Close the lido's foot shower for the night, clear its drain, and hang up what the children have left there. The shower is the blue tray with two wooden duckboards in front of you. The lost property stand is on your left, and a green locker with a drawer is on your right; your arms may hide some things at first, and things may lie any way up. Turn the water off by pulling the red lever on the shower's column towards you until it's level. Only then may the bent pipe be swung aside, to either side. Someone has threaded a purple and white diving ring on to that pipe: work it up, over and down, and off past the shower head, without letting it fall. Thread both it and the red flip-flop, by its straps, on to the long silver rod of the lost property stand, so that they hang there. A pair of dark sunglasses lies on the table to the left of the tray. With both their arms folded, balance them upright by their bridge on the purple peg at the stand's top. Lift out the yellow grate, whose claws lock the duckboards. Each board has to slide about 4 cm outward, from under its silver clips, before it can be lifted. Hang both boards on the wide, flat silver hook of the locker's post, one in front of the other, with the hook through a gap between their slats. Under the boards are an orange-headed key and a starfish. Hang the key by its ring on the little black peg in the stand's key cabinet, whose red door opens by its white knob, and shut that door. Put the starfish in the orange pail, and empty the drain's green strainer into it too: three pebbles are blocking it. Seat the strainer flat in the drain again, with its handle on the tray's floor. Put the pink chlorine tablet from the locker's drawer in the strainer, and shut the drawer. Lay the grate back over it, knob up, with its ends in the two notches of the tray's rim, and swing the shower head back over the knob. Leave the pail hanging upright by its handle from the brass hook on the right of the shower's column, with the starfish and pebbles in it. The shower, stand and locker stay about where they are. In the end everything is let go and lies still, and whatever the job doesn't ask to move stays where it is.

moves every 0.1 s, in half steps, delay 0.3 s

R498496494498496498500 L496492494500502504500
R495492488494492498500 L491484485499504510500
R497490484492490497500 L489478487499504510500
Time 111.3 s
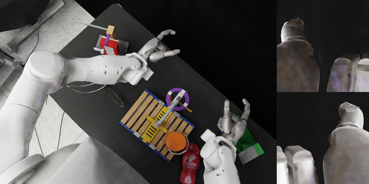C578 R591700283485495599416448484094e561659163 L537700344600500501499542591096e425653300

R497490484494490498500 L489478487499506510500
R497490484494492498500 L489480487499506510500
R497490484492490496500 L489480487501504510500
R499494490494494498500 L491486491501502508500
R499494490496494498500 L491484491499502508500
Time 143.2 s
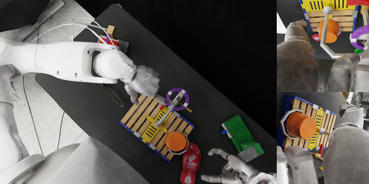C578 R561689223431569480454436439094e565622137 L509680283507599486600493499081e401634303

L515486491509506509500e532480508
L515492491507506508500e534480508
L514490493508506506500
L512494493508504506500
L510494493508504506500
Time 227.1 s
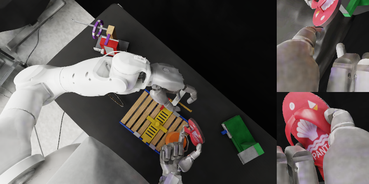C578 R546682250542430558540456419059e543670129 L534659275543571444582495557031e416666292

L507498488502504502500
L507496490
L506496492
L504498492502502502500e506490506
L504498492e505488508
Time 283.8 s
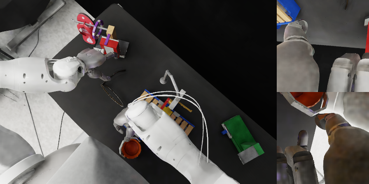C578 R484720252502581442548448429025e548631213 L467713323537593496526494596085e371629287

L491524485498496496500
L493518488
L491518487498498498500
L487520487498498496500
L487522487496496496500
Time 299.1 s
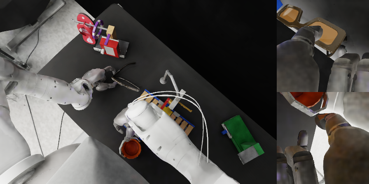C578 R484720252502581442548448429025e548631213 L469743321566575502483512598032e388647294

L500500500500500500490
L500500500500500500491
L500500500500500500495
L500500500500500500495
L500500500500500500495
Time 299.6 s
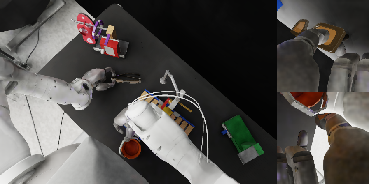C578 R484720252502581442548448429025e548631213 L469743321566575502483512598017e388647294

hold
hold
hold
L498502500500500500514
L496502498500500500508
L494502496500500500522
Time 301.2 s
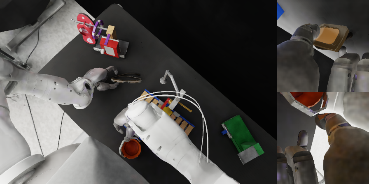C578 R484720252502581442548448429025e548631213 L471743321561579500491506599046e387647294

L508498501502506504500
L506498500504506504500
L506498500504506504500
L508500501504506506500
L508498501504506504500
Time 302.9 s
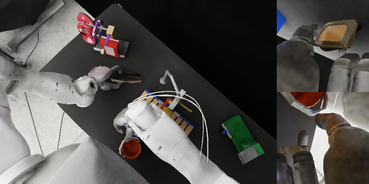C578 R484720252502581442548448429025e548631213 L475742320554584500501500600036e388648295

L500500498500500500487
L500500500500500500492
L500500500500500500492
L500500500500500500492
hold
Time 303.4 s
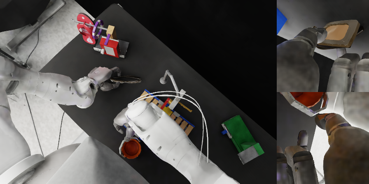C578 R484720252502581442548448429025e548631213 L475742320554584500500500600024e388647295

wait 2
L498488500
L498476500
L500472502
L500472504
L500478504
L496480506500502500490
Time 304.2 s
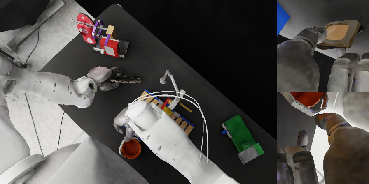C578 R484720252502581442548448429025e548631213 L474738319554584500500500600024e386645295

L494476506500504502490
L494472508
L493472510500504500490
L491472509
L492472507502504502490
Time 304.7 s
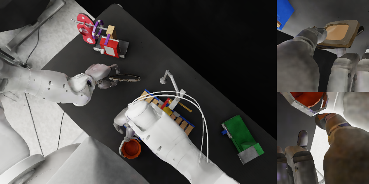C578 R484720252502581442548448429025e548631213 L473732320553585499502500600024e383641294

L494474508
L493474510500504500490
L493474510
L491474509500504500490
L492474507502506502490
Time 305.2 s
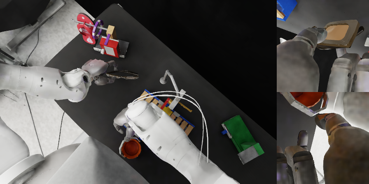C578 R484720252502581442548448429025e548631213 L471725322552585497506500600024e379636292

L491472509
L493472510500504500490
L491474509500506500490
L491476509
L491476509500502502490
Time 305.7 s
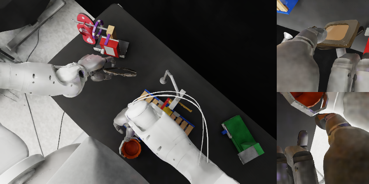C578 R484720252502581442548448429025e548631213 L469718324551586495510500599024e374631290

L491474509500504502490
L491474511500506500490
L491474511
L491474511500504502490
L491474511
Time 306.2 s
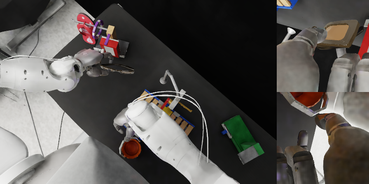C578 R484720252502581442548448429025e548631213 L467711326550586492515500599024e371627287

L491474511502504500490
L491476509
L491478511500504500490
L491478515500504502490
L491478517500504502490
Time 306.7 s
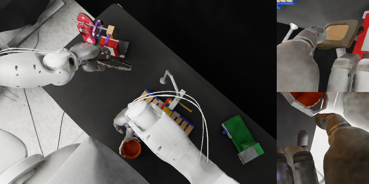C578 R484720252502581442548448429025e548631213 L464705329549587491518500598024e368624285

L491478515
L491476515500504500490
L491476515500506500490
L489478515
L491480513500504500490
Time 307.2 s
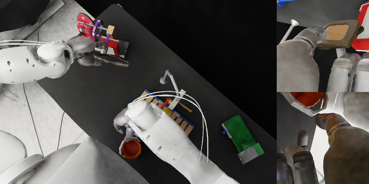C578 R484720252502581442548448429025e548631213 L462699333547588489522501597024e366622282

L493482518
L493484522
L493484522500502500490
L493484522
L491484521500504500490
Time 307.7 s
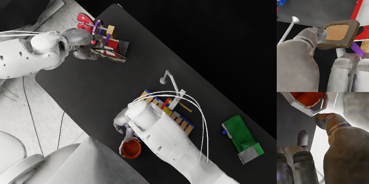C578 R484720252502581442548448429025e548631213 L459694337546588487525501597024e364621281

L491484521
L492484524
L495486518500502500490
L499494516
L503500518
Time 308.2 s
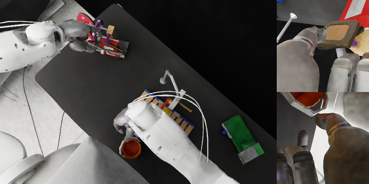C578 R484720252502581442548448429025e548631213 L457690343546588486528501596024e365621281

L505500516
L503500512
L503500512
L503500512
L503500510500500498490
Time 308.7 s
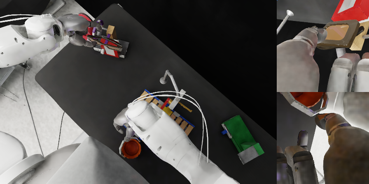C578 R484720252502581442548448429025e548631213 L457690347545588485528501596024e366622283

L503500508
L503500508
L501500508
L501500508
L501500508
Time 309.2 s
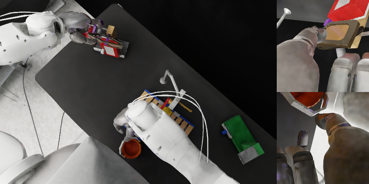C578 R484720252502581442548448429025e548631213 L457690350546588486528501596024e367623284

L504500506500500498490
L504500506
L501500508
L501500508
L504500506
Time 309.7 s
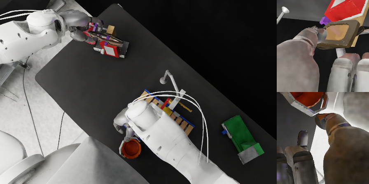C578 R484720252502581442548448429025e548631213 L458691352547587486528501596024e368623285

L504498506
L502498506498500498490
hold
hold
hold
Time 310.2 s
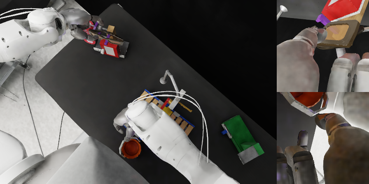C578 R484720252502581442548448429025e548631213 L458691354547587485528501596024e369624286

hold
L500506500
L500512500
L498514500
L498512500
L498510500
L500510500
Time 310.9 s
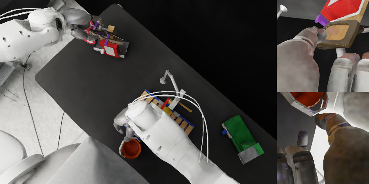C578 R484720252502581442548448429025e548631213 L458693354548587485528502596024e369625286

L500510500
L500508498
L500508500
L500508500
L498508500
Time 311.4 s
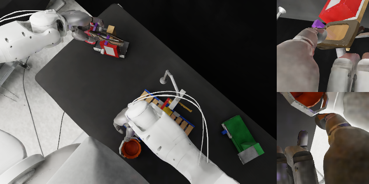C578 R484720252502581442548448429025e548631213 L458695354548587485528502596024e370625287

L498508500
L500508500
L500508500
L500508500
L500510500
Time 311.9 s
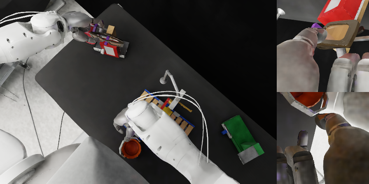C578 R484720252502581442548448429025e548631213 L458697354548587485528502596024e370626287

L500508500
hold
hold
hold
hold
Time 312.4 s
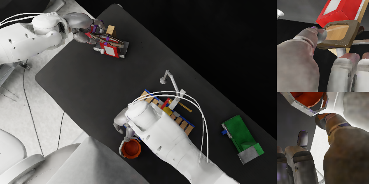C578 R484720252502581442548448429025e548631213 L458698354548587485528502596024e371626288

L498502500500498500507
L496500500
L494500500500500500515
L494502500500500500515
L496502502500500500507
L498500502
L500488500
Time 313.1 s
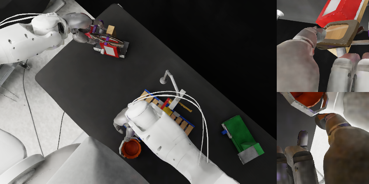C578 R484720252502581442548448429025e548631213 L457699354548587485528501596032e371626287

L500476498
L500470502
L498482502
L498482500
L500474500
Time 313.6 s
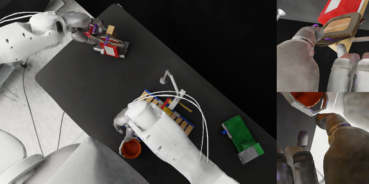C578 R484720252502581442548448429025e548631213 L457695354547587485528502596034e370625286

L500470502
L500482502
L500494502
hold
hold
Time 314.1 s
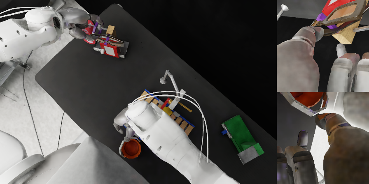C578 R484720252502581442548448429025e548631213 L457689354547587485528501596034e368623285

hold
L492490499494494500500
L486480499486490497500
L484476501484492497500
L484478503486492497500
L480482501484490495500
L476484500482488495500
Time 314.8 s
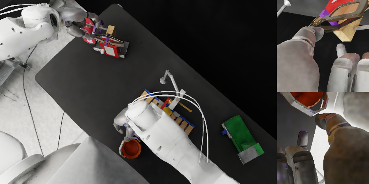C578 R484720252502581442548448429025e548631213 L454686354550585480523509597034e367622284

L476484500480488497500
L486490501488492497500
L486500501490492495505
L478506499482488495505
L472508498480488495500
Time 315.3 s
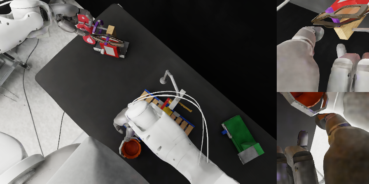C578 R484720252502581442548448429025e548631213 L449682354555579473514523596034e365621282

L474510498482488495506
L476514496484488495505
L476516496484488495500
L480514499488490497500
L480514499488492497506
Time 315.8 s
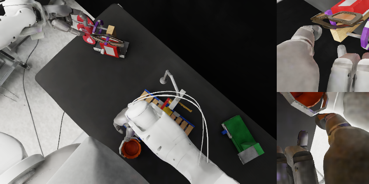C578 R484720252502581442548448429025e548631213 L443684354563571467505538592041e364620280

L478516497486490495506
L478518497486490495500
L478520499486490495500
L488512499492494497500
L490512497492494497506
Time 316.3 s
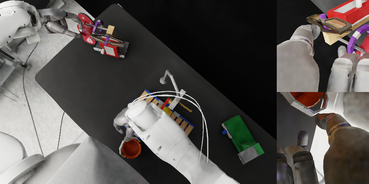C578 R484720252502581442548448429025e548631213 L437688353569564465499549587046e363620280

L484518497488492495506
L480520497486492495500
L480520497486490495500
L486514497492494497500
L488514497492494497506
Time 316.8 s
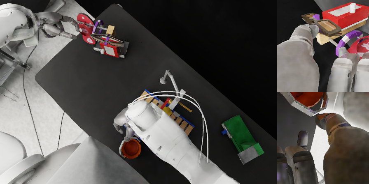C578 R484720252502581442548448429025e548631213 L433692353574557464494558581051e363620280

L484520497486490495506
L482524495484488495500
L486520495486490495500
L486522495486490495505
L488524493484488495505
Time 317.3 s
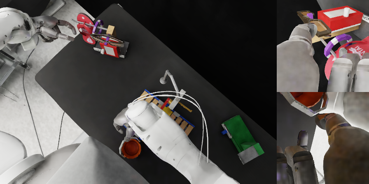C578 R484720252502581442548448429025e548631213 L429697352579550465490567573056e364620280

L489524491484488493500
L490518493488492495500
L496518494486490495500
L499524490482486493500
L499526488482486495500
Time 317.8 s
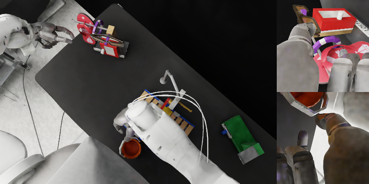C578 R484720252502581442548448429025e548631213 L425703351585541467487577563060e365621282

L505524488484488495505
L513522489484488493505
L515522487484488493500
L511516489488492495500
L515514489490492497500
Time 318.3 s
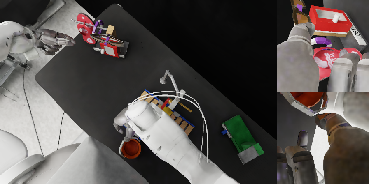C578 R484720252502581442548448429025e548631213 L426709348591530473485587548064e366623283

L519514489488490495500
L521514487488490493500
L523514487488490495500
L515510491490494497500
L515508491490492495500
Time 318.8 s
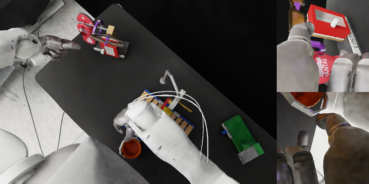C578 R484720252502581442548448429025e548631213 L431713345595523479486592536064e368624284

L521508489486488493500
L521508489486488493500
L519508491490490493500
L516506493488490493500
L516502495486490493500
